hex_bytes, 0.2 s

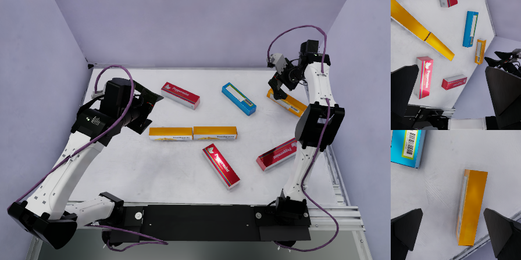R 360 809 669, -37 84 41, 57 -14 81, 91. L -144 642 446, 20 64 74, 48 -72 50, 91. Camera 960, -1 87 49, 100 1 0

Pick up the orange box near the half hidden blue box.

68E97F78B7887EA8D500080080080080080080000F
